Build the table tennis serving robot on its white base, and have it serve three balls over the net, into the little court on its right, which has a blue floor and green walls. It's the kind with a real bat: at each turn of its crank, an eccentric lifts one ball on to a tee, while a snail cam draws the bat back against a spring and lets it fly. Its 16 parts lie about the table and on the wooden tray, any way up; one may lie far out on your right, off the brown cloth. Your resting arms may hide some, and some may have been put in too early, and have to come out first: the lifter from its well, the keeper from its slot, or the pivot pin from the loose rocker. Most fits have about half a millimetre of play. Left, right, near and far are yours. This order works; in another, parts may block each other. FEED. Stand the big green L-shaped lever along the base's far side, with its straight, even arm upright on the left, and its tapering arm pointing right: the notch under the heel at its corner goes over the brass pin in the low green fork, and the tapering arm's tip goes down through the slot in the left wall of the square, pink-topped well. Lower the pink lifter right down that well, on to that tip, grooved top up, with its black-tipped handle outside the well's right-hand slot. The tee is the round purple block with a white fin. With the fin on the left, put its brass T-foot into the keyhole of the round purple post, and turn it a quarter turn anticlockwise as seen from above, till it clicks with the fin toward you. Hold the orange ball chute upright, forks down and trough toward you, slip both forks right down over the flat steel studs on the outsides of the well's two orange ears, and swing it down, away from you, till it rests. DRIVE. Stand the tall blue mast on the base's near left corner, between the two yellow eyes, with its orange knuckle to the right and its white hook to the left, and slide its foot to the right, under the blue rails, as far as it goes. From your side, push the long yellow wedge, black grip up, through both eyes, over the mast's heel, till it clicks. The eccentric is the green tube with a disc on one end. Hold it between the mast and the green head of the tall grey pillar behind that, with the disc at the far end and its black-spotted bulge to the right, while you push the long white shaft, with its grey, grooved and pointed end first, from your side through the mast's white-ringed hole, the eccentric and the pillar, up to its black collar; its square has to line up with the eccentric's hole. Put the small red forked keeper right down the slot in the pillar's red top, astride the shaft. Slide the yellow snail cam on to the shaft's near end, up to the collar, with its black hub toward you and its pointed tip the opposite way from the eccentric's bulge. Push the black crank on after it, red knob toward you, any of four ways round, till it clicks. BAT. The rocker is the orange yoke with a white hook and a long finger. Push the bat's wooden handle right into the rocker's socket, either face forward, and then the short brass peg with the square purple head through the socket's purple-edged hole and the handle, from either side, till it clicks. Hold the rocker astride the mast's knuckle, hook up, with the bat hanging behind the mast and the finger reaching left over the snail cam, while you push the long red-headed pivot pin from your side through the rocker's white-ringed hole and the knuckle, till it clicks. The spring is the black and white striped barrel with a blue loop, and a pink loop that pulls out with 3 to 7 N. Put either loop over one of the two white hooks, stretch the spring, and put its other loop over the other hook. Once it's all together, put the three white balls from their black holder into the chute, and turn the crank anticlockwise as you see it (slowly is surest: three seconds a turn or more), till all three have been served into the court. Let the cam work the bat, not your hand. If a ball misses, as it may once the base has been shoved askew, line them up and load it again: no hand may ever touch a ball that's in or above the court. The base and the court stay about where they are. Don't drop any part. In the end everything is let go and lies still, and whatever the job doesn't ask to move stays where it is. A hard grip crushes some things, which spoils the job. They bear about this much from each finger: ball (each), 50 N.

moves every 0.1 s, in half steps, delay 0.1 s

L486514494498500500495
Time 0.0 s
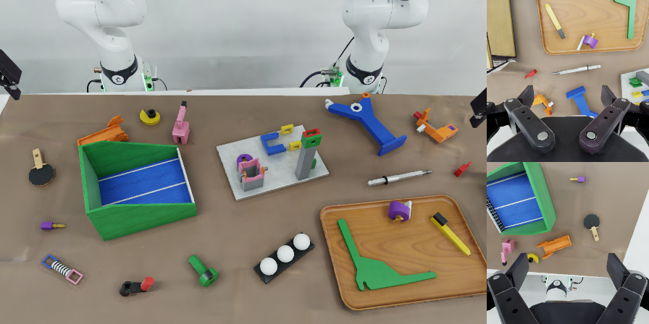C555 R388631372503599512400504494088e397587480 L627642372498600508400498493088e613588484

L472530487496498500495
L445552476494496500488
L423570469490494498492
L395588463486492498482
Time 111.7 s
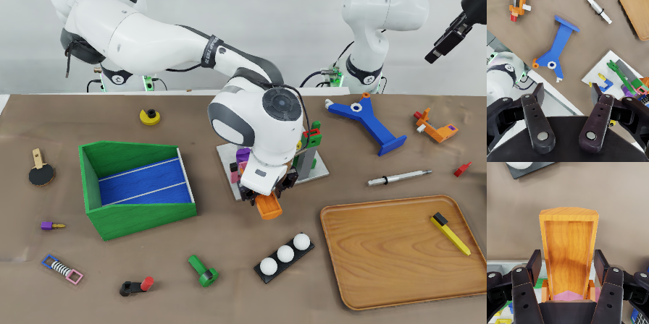C555 R518706364498600505405500469063e424626434 L611641425473595511443493418064e620589535

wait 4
R500482498
R500462498
R502426496
R502394496
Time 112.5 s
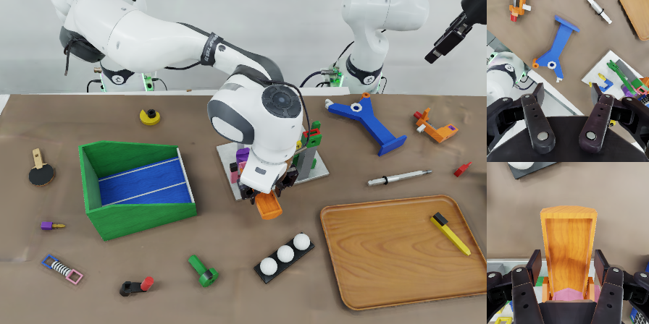C555 R518702364499600504405500469063e424624435 L611641425473595511443493418064e620589535

R512362508498496500500
R523344519494494498500
R550348550490492496500
R570358574488492494500
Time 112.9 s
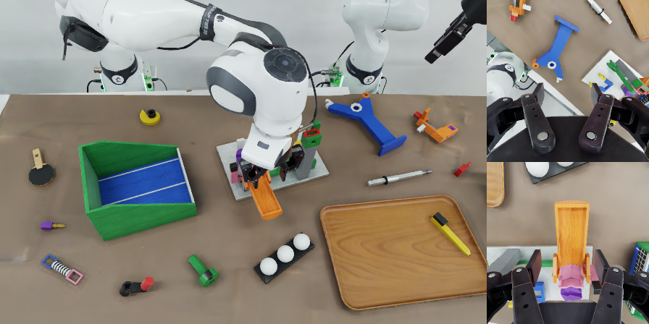C555 R521681367501600500405501469063e425619440 L611641425473595511443493418064e620589535

R587386599486492494500
R596412613484496493500e526446563
R604444625484496493500e526450563
R608464626480498491500
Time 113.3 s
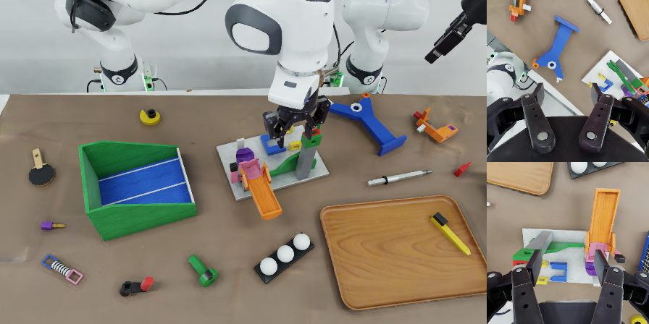C555 R537664384507600493407504464063e428611448 L611641425473595511443493418064e620589535

R610486624478498491500
R610498622478498491500
R610514616478498491500
R615522608476498491500
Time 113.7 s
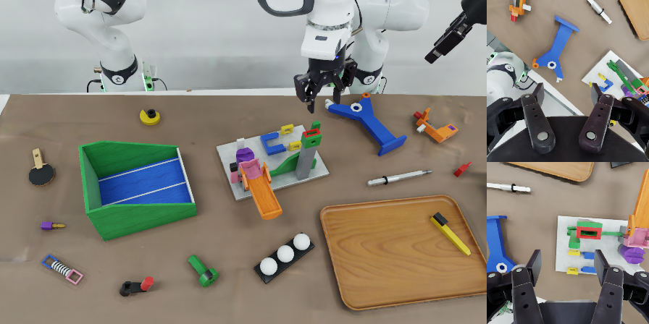C555 R555663406513598486408507462063e433607456 L612641425473595511443493418064e620589535

R619534602472498491500
R623542600472496491500
R625558596474496491500
R631572592476496489500
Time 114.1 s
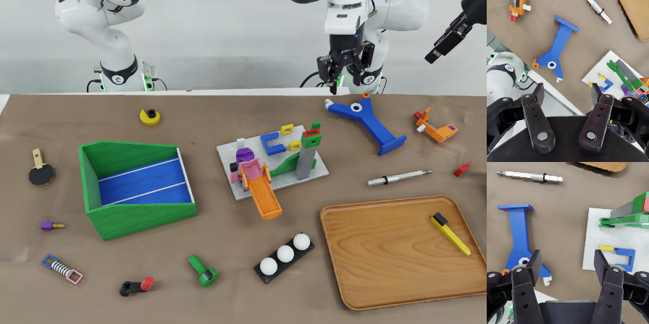C555 R571669425517595476409506460063e441608462 L612641425473595511443493418064e620589535

R632598578478496487500
R634616568478496487500
R623630546482496487500e595586519
R613634530484496487500
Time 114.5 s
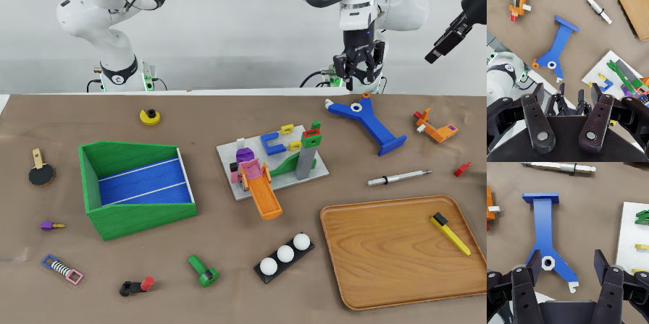C555 R586684440523592467410507457063e451614466 L612641425473595511443493418064e620589535

R592624503486496490500
R576614488486498492500
R563592476490498494500
R557576470492500494500
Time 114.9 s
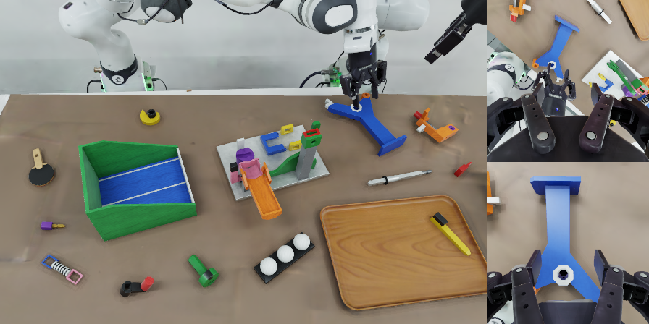C555 R594703441526590464411507455063e459622466 L612641425473595511443493418064e620589535

R549546476492500496500
R543522483492500496500
R538508493492500496500
R534502497492498496500
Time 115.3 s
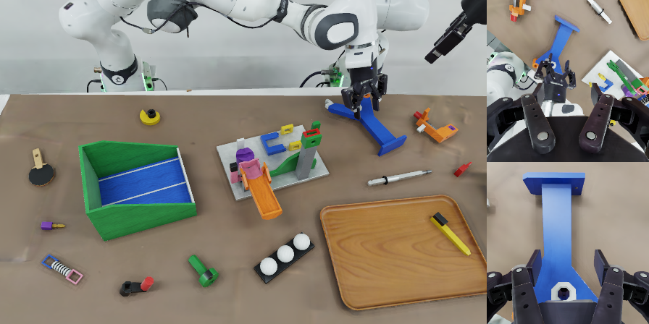C555 R596708438526589464411508456063e462627466 L612641425473595511443493418064e620589535

R530502497492498498500
R528506495492498498500
R524506495494500498500
R518502493
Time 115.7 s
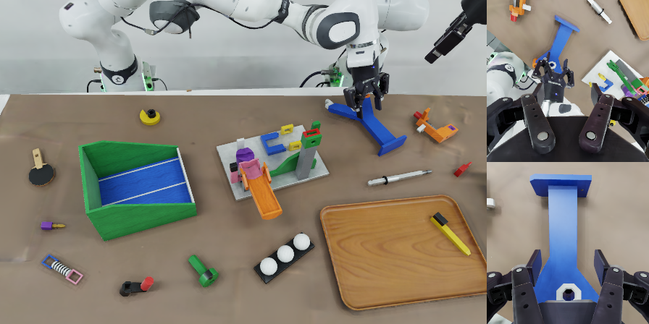C555 R599709439527588462412508454063e463629466 L612641425473595511443493418064e620589535

R510496490
R504492490
R498490494
R496492500
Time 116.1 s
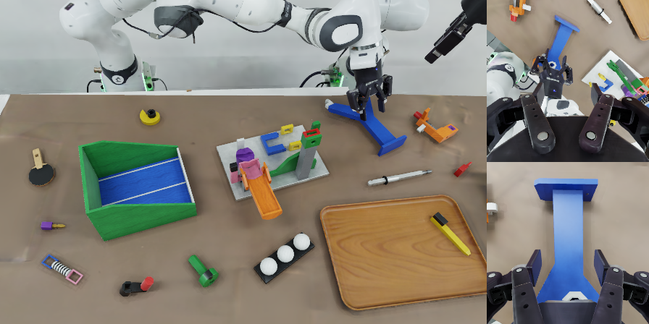C555 R601709437528588461411508455063e465631466 L612641425473595511443493418064e620589535

R496496504
R496498504
R496498504
R496498502
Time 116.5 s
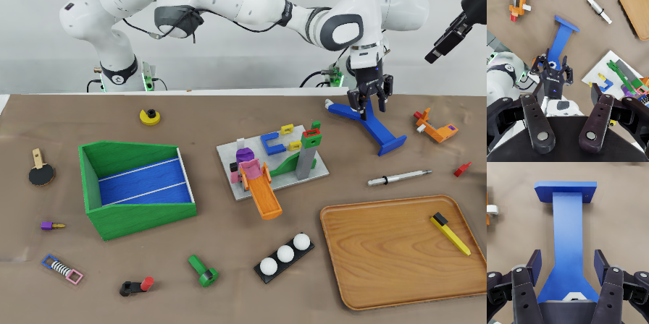C555 R601709437528588461411508455063e465631467 L612641425473595511443493418064e620589535

R496498502
R496500500
R496500500
R496500500
R496500500
R496500500
R496500500
R496500500
R496500500
R500512494
R504524488
R511536482
R517548477
R521552477
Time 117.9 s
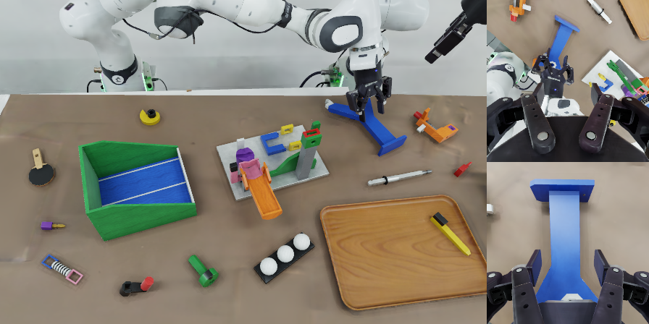C555 R599712436526588460411506455063e465632466 L612641425473595511443493418064e620589535

R529550479
R533540481500498494500
R537532485500498494500
R532522489500496494500
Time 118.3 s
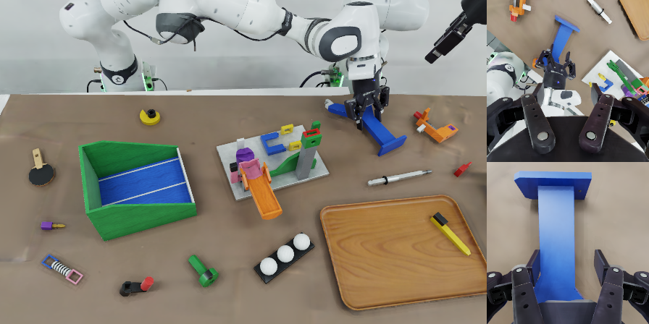C555 R600717434525588461410506456063e466635465 L612641425473595511443493418064e620589535

R532514493500496494500
R530510495500496494500
R528508497
R528508497
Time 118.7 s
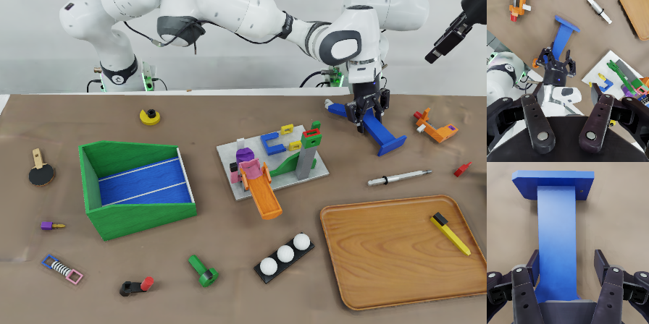C555 R600718433526588461410507456063e467637465 L612641425473595511443493418064e620589535

R526508497
R524508497
R518504495
R512500494498500498460
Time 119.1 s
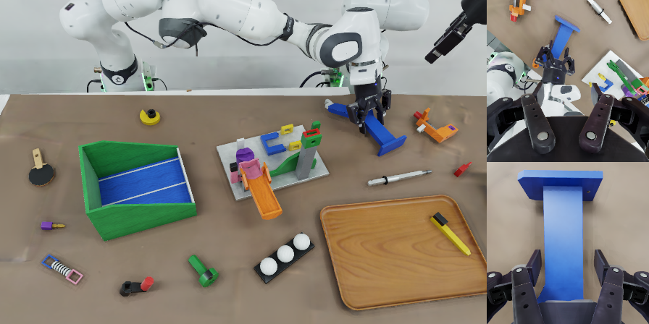C555 R603720433528588461411508455063e468639465 L612641425473595511443493418064e620589535

R506496496500500500460
R500494498500500500460
R498496500500500500460
R496496502500500502461
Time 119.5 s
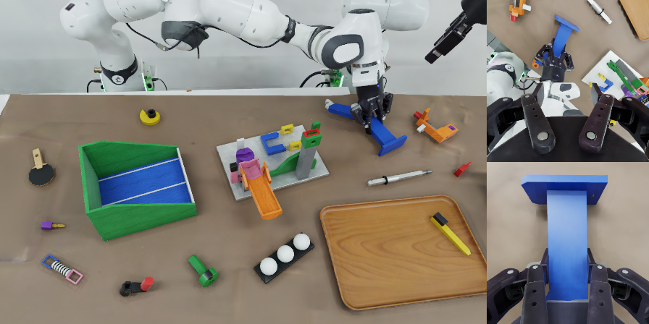C555 R604720433528588461411508455040e469640466 L612641425473595511443493418064e620589535

R496496502500500502461
R496496502500500502461
R496496502
R496496502
R496496502
R496496502
R496496502
R496498502
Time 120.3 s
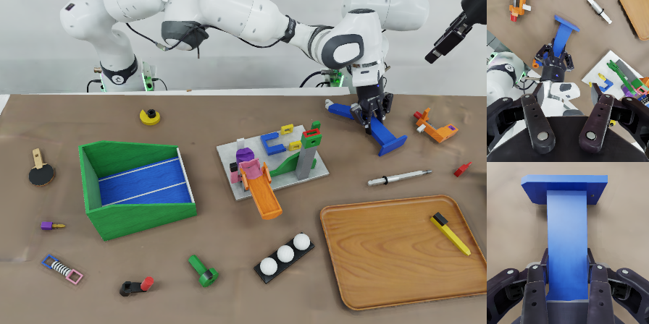C555 R604720433528588461411508454040e469640466 L612641425473595511443493418064e620589535

R496498502
R496498500
R496498500
hold
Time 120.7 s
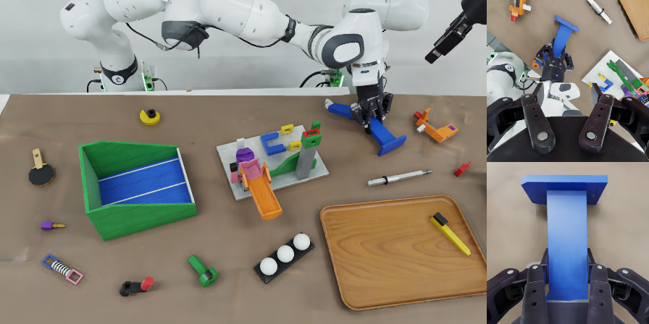C555 R604719433528588461411508455040e468640466 L612641425473595511443493418064e620589535

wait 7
R498478500
R498458500
R496430500
R496408502
R494414502494486508490
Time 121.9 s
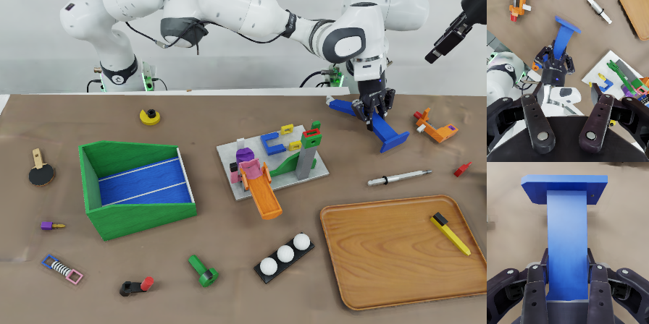C555 R604711432528587460411507454040e468637467 L612641425473595511443493418064e620589535

R492428502486474514490
R482442499475458521490
R472452499467446529490
R460454495459438535490
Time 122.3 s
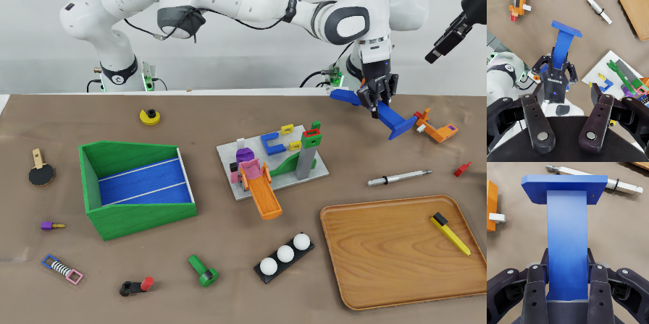C555 R602700433527586457421494438040e465630468 L612641425473595511443493418064e620589535

R450452488453434536490
R440452484449434538490
R434452484449432540490
R432456484449432544490
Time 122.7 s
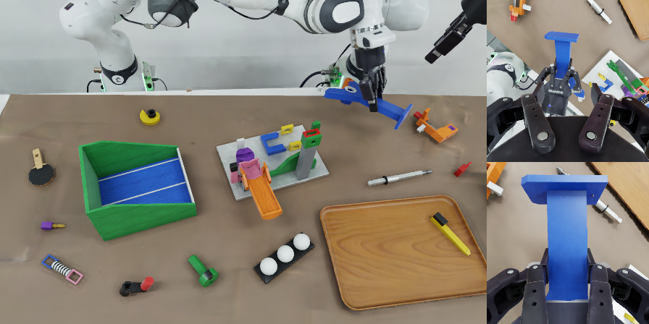C555 R595693431526581447451465421040e460622468 L612641425473595511443493418064e620589535

R432456486451432544490
R432460488450432546490
R432460490450432546490
R432462490450434548490
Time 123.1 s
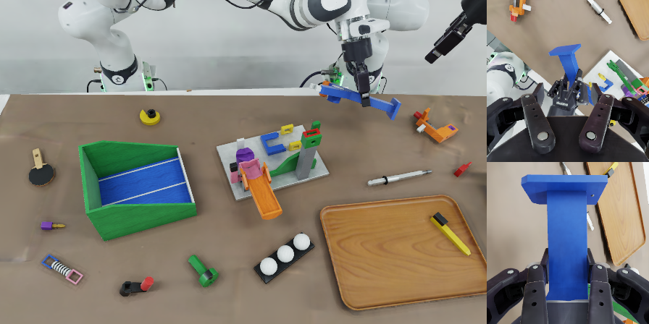C555 R586688430525575439486441421040e453613469 L612641425473595511443493418064e620589535

R432464490452434550490
R432464490452436552490
R432464490452436554490e441438540
R432466490454438555490e441442542
